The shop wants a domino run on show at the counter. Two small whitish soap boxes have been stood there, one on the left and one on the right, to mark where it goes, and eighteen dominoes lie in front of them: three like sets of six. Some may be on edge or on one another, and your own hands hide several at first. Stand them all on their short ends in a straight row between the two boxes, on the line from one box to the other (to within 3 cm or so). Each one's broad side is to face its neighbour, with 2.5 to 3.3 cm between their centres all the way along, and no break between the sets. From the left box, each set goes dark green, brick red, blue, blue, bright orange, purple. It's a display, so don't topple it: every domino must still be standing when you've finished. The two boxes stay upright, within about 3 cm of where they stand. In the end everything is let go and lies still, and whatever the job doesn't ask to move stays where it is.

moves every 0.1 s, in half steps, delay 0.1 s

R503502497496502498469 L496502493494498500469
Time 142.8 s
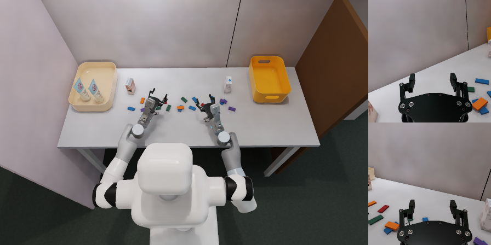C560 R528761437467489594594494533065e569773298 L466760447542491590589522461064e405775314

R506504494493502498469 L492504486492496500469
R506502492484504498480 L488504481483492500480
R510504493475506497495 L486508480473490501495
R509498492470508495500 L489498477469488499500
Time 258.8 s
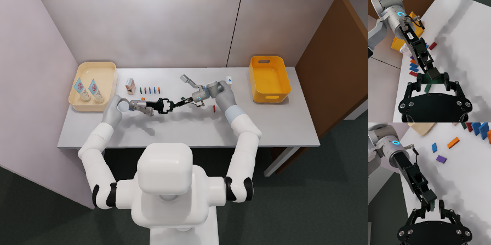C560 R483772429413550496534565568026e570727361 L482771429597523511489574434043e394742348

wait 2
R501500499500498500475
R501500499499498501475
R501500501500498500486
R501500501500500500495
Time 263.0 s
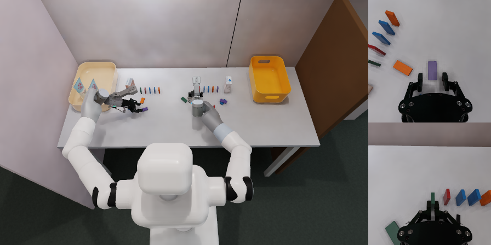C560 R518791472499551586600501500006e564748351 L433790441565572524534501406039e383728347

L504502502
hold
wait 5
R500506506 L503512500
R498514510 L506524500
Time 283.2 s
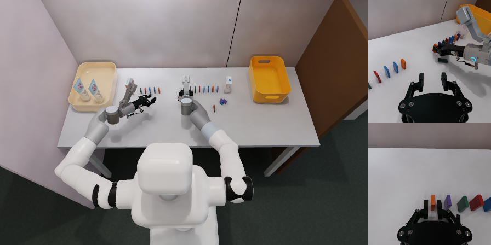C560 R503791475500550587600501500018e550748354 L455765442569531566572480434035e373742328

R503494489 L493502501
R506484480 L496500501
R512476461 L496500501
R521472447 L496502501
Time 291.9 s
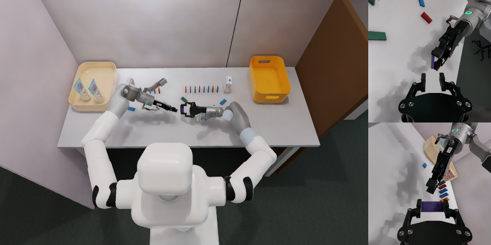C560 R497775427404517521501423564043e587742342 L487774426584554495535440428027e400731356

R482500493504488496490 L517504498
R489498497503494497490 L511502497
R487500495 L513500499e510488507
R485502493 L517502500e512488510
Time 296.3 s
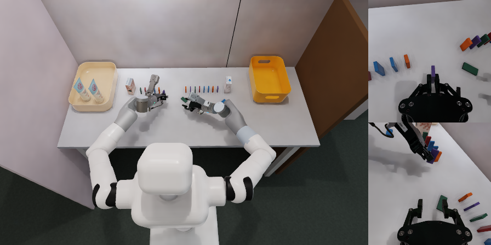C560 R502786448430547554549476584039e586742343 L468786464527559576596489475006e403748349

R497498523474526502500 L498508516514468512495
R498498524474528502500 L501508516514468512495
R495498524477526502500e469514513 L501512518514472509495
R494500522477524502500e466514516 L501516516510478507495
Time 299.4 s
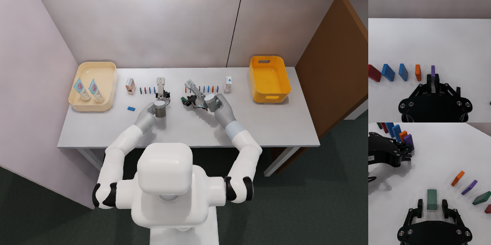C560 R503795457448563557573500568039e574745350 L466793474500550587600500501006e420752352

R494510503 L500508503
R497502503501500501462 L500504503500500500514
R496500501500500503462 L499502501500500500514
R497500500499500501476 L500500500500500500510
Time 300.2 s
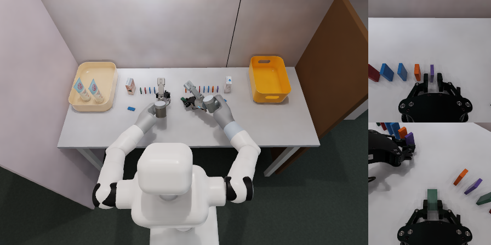C560 R502795457448564556573500568019e573745350 L467792472499550587600500501018e418752351

R503468506501500504490 L504468458497500497500
R503468503504498507490 L522464459496506487508
R504470502505498509490 L532462467493508479508
R506472500505496511490 L533464471488510473506
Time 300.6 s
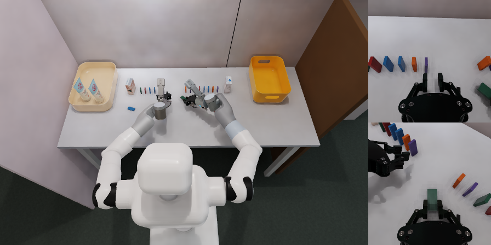C560 R502791457445561557572501569019e575744349 L471786465506553585600492498025e414754349

R507474496504496513490 L535462473485512467500
R511476497504496516490 L533462477487512466500
R510476496505494517490 L534462478487512466500
R514480495507492519490 L536466477487512466500
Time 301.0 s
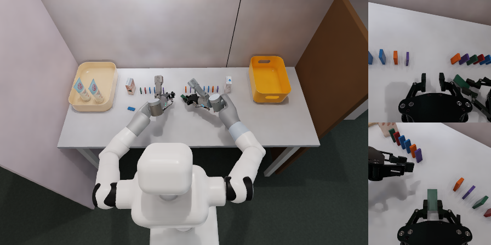C560 R503786455434552555567507574019e579745347 L481777458531558576593464490026e411755348

R514480495508492520490 L536468480487512466500
R517482495507492521490 L526478484485512467500
R513480493507492521490 L517482489485512467500
R514482495507494519490 L510490493485510467500
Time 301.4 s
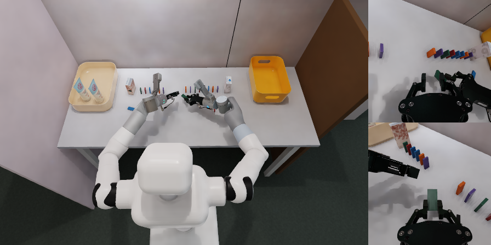C560 R504782453424540552560511579019e581745344 L488772455551555566581443486026e411755347

R511480495505494517490 L509494495485510467500
R511478495504496516490 L511496495484510466500
R509476495505496514490 L511496495484510466500
R503478494504496513490 L514498495485512467500
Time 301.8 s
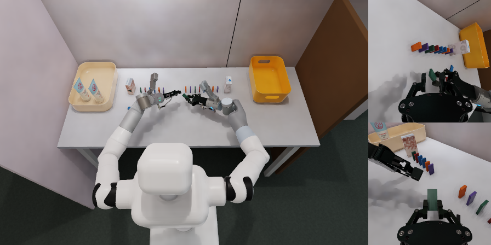C560 R505779450418530549554515583019e582746343 L492770453569546555562423487026e410755347

R500478497503498509490 L517500495485512470500
R500482503503500506490 L507502499492506483500
R497482503 L508502500496502490500e514506500
R496482501501500504490 L513502499496502490500e517506500
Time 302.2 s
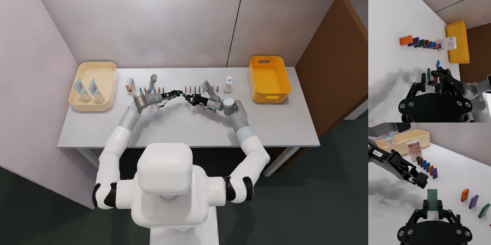C560 R505776449416526548552516584019e582747342 L495770452579538548548413489026e412755348

R496480501 L516504496495504489500
R498484504 L507504499496502493500
R496484504 L506504500
R496480504 L511502500
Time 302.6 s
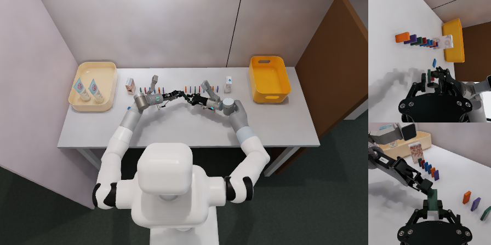C560 R503775449416526547552516584019e582747342 L497771452581536546545411490026e414756348

R496480504 L513506499
R500484506 L507504499
R501488504
R501490504
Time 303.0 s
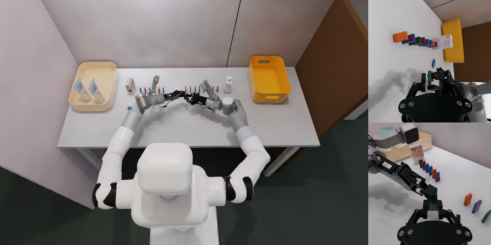C560 R503774449416525547552516584019e582746342 L499771452581535546544411490026e415756348

R503490506
R503490506
R501492504
R503492506
R503490506
R501490504
R501490504
R503492506
R503492506
R503492506
R501490504
R501490504
R501490504 L499502499
R503492506 L500504497
R503492506 L500502497499502499500
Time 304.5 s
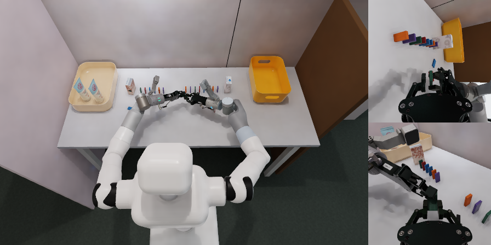C560 R503773449416525547552516584019e582746342 L499772451581536546544411491026e415756348

R501494504 L500500497
R501494504 L497500500500500497474
R501494504 L499500499500500497474
R500496503 L496502498500500500486
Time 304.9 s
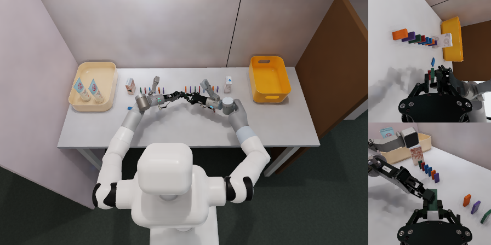C560 R503773449416525548552516584019e582746342 L499772451582534545543410491006e415756348

L496502501500500500495
R501496501501500501517 L496502501500500500495
R501496501501500501517 L497502500501500501495
R511496495501500501514 L487502507
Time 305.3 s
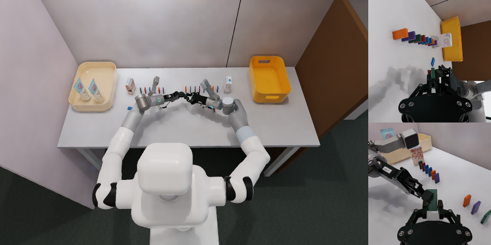C560 R503773450416524548552516584032e583746342 L499772451582534545543410491006e415756348

R522498485 L477502514
R539502480499504499500 L466504519504494510495
R549504476497508497500 L463504522507492519495
R553510477496512496491 L466502519512492524495
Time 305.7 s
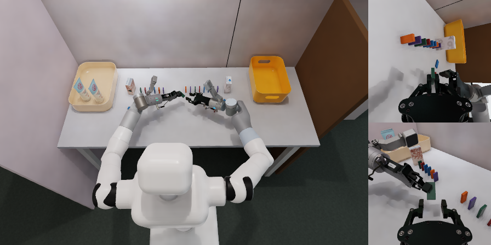C560 R510772446417525550555516582035e588746338 L494774454579539548549413490006e413755348

R553514477496514496491 L466502519515488530495
R551518479494518494494 L467506515516488534495
R554522481495522491500 L470508512516488534495
R551524481493526490500 L469510513516488534495
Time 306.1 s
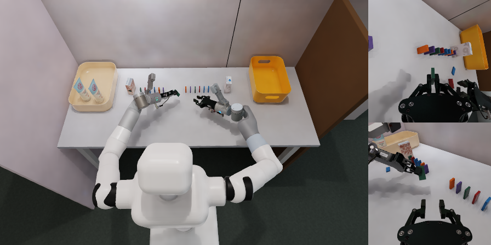C560 R522775443428531562569516571027e596746328 L485776458560551561572431487006e411755348

R550526483490530490500 L471512513516488534495
R547526483490532490500 L473514515513488534495
R547526483492534488500 L474514514515488533495
R539526483492534488500 L478510515516488534495
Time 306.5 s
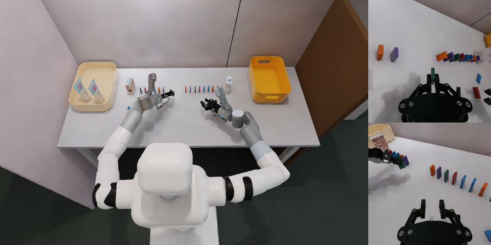C560 R533779442450540577586513550027e599746320 L478780462539557572588454490006e411755348

R532524484489534488500 L484512512516490534495
R523518486490534490500 L493510513515490533495
R514512489493532490500e475536491 L493510513515490533495
R509514489492530491500e469538496 L497510514515490533495
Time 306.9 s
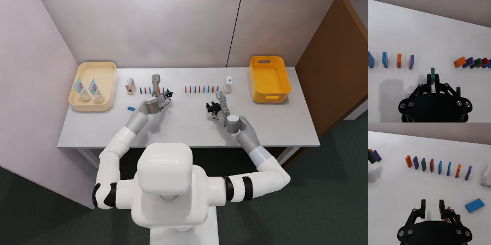C560 R540783440473548583596507527027e598749317 L475782464520556580597475493006e414754349

R507514490493528493500 L494512517515488536495
R509512492494522494500 L500512517512490530495
R509512492496518496500 L502512517511492523495
R504508496497510497500 L500506511507496513495
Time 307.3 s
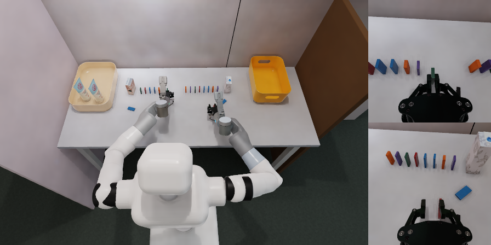C560 R544785439492552585600502508027e593755317 L474785468501551586600498500006e420753351

R500508494497506500500 L503506509
R509508495497508497500 L500502514500498503495
R509510495497508497500 L500504514501498504495
R502506496 L503500509
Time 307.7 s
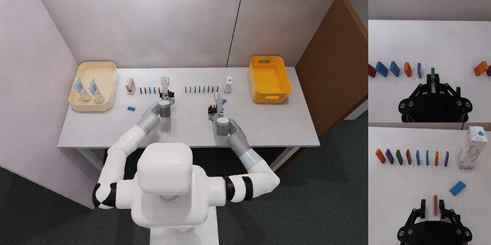C560 R545787438497554584600500503027e592756317 L474787470499551586600500501006e422752352

R503506497 L500502508
R507508496 L501502513
R510508496499502499500 L501502513
R509506497 L501500507
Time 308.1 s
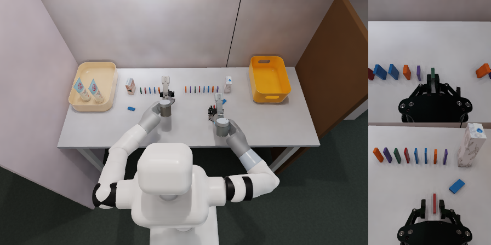C560 R546788438498554584600500502027e591757317 L474788472499551586600500501006e424752353

R504502499 L501498504
R501502499 L501496501
L501496501
L501496501
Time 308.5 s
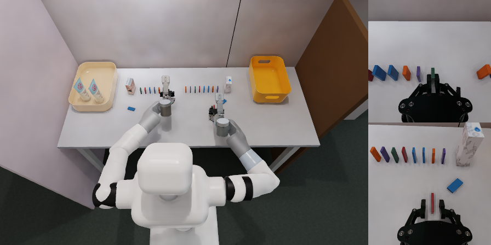C560 R547788438498555584600500502027e591757317 L474788472499550586600501501006e425751353

L501496501
L501496501
L501496501
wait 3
R500512503 L501506504
R500524506 L501514510
R498532504 L498518510
R494534503 L497516511
R494526503 L497512508
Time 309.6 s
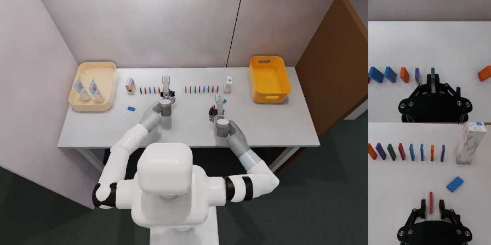C560 R548793439499554584600500502027e591757317 L474790475499550587600500501006e426751354

R494518500 L498508504
R494508500500500500474 L500504503500500500514
R494504500500500500474 L500502503500500500514
R493504498499500501486 L499502501500500500510
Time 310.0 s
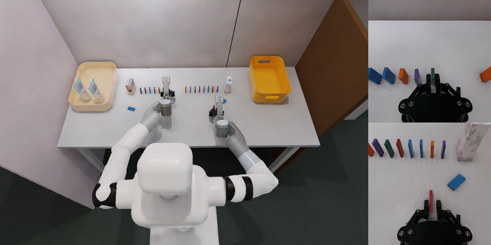C560 R548795439499554584600500501006e590758317 L474791475499550587600500501017e427750354

R496504498500500500495
R496490498500500500495 L497494489
R496478498500500500495 L498486477
R493464501503496500495 L499474462
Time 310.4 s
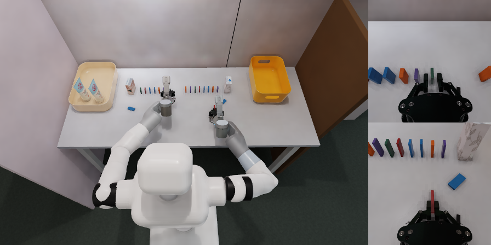C560 R547794439499555583600500501006e591757317 L474789473499550587600501501018e425751353

R496456504506494497495 L501466449
R493456507510490493495 L514460451495500491508e468508489
R488456508514486489495 L524458458490500484508e483500497
R480464508517480483495 L530450468486500477506
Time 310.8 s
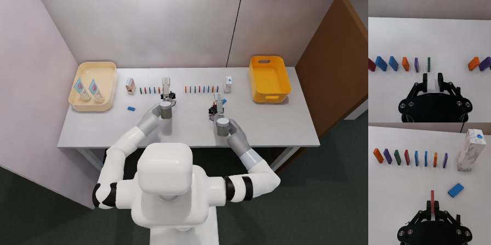C560 R546785440496549587600495508006e593755317 L477782463502554584600495501025e421753351

R471470511520476481495 L536452471479498470500
R467474512523476481495 L543452476477496467500
R467478512523476481495 L549450479478498466500
R467486512522474479495 L550452480480498467500
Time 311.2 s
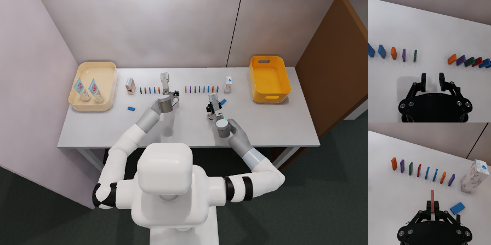C560 R539778443485535592595479523006e596751318 L486774457514565574596473506026e424752352

R466488513522474479495 L549456481480498467500
R464488515522476479495 L553462483477498467500
R463488513523476481495 L550468486477496467500e518472519
R463488513523474481495 L543476490478496468500e504470518
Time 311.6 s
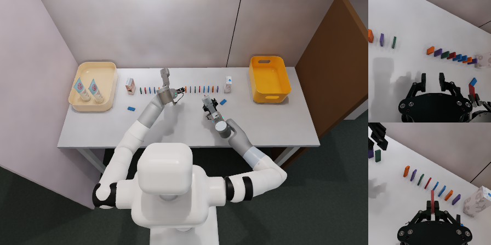C560 R531775446470521593583458536006e597748321 L498765452533572561585449515026e430749355

R464492512522474479495 L523484498478496471500
R471490511522476479495 L518492499477496470500
R474492508523476481495 L521494499478498468500
R476492507523474481495 L523498498477498467500e488482511
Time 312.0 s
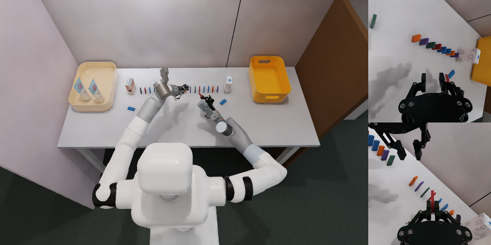C560 R526772448457512590570441541006e597747324 L503763452546572552573436524026e431746357

R476494507522476479495 L520500498475496468500e481478512
R477490508519480482495 L507504504478496474500
R474490505514482486495 L514506503478496471500
R476488504512488492495 L516510502482496478500
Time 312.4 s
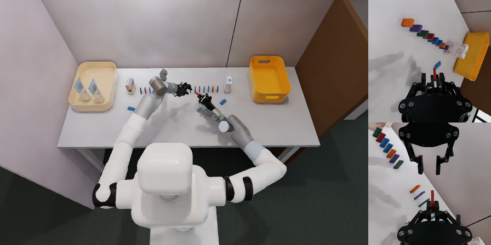C560 R522771449445506583555427541006e596746327 L508763451562567541556426537026e430743358

R479490504507492496495 L514512500490498487500
R479492501503494497495 L514510500495500491500
R486496500 L507506499496500496500
R486496500 L507506499
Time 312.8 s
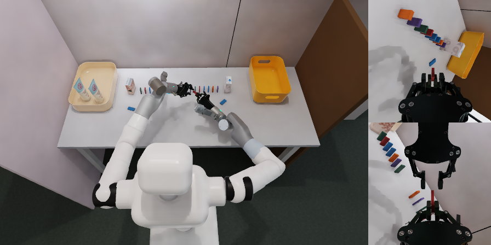C560 R519769450443505582552425541006e595745329 L510765451566565538551425541026e432743358

R483494500 L508506500
R480492500 L508508500
R482494498 L506506500
R489496497 L503504500
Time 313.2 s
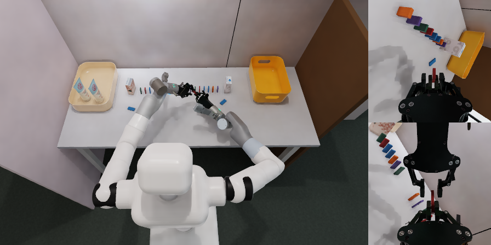C560 R517767450443505582552425541006e595745330 L512766451566565538551425541026e433743358

R492500497
R494502497
R494502497
R494502497
R494502497
R496502498
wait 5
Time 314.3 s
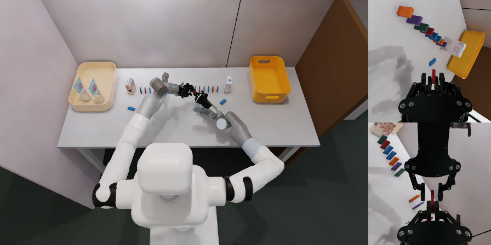C560 R516767450442505581551425541006e595745330 L512766452566565538551425542026e433743358

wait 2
L501500499
L503500497
L503500497500502500474
L504500496500502500474
L503500497500502500486
L501500499500502500495
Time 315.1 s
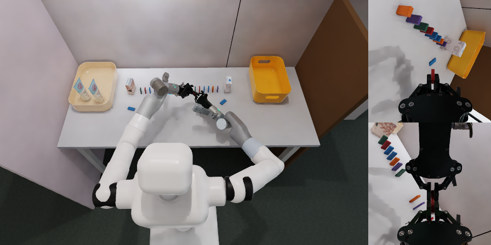C560 R516767450442505581551425541006e595745330 L512766451566565538551425541006e433743358

R500500500501500499519 L501500499500500500495
R500500500501500499519 L501500499500500500495
R512502492500500500515 L491498505
R520506483 L480494514
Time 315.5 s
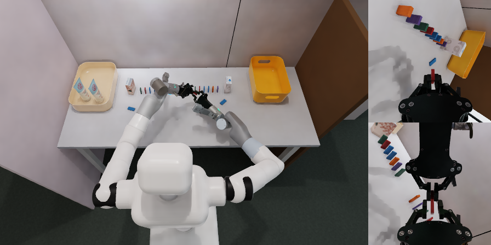C560 R517767449442504581551424541024e596744329 L512766452566565537552425541006e433742358

R540514478496500501500 L463496525505500509495
R556518477494502503500 L451500533511500517495
R568520487490504504536 L447508528516502526495
R569522497486502505536 L447514523519504532495
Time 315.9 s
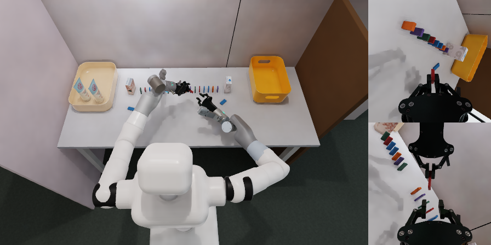C560 R527771445442508581553428545045e600742325 L503767457557571542563430533006e430740360

R570522510483504505524 L450520520522504534495
R570522516480506505506 L453524517523504533495
R566520517474506508500 L454530513522506532495e465500498
R569518520473506509500 L454534510520504533495e465500498
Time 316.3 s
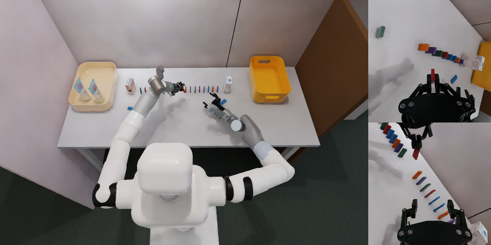C560 R538777447443518580557439555060e602740324 L495772460543574551577440522006e427740360

R569518523471506511500 L453534514520504536495
R567520524467508512500 L460534513522506534495
R556514521464508512500 L467530512522504534495
R543508517466508513500 L476526507520504533495
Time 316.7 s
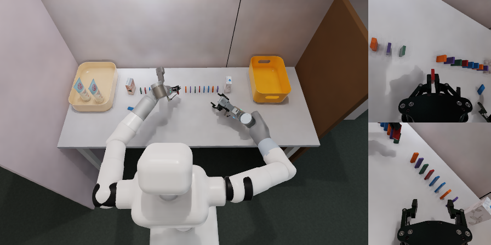C560 R551783450444535575565463566060e602738326 L485779464523573564592462511006e422740359

R531502515469506513500 L486520505520506533495
R524502513467506512500 L484520507520504533495
R521500513471506511500 L487518510519504532495
R520498512477506511500 L491518508519504532495
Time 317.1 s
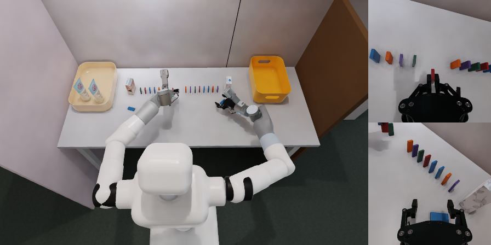C560 R556786451443547568569482570060e601736329 L482782466509567574598482504006e422741359

R521502510479506509500 L494518511519504529495
R521502510481504507500 L495518513515504524495
R511498509491502505500 L498514507505502514495
R508502506496502504500 L501510507503500506495
